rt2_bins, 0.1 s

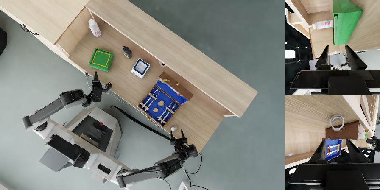R 406 -478 78, 66 49 -57, -61 79 -3, 60. L 461 187 76, 81 55 -21, -23 -4 -97, 49. Camera 355 -239 1499, 10 6 -99, 51 -86 0

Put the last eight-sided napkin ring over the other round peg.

0 129 128 125 127 127 129 106 128 128 128 128 128 128 134
